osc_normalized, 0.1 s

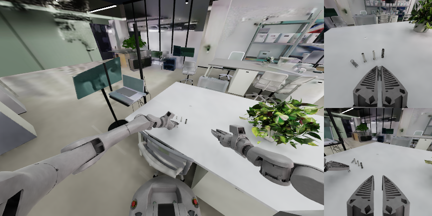R 449 -363 138, 85 2 -53, 2 -100 0, 31. L 603 -127 45, 46 -65 -60, -81 -58 0, 11. Base. Camera 53 25 667, 78 -2 -62, -2 -100 0

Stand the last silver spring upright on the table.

[-0.007, -0.016, -0.005, 0.000, 0.002, -0.007, 0.47, -0.007, 0.001, -0.007, 0.004, 0.003, -0.004, 0.92, 0.000, 0.000, 0.000]
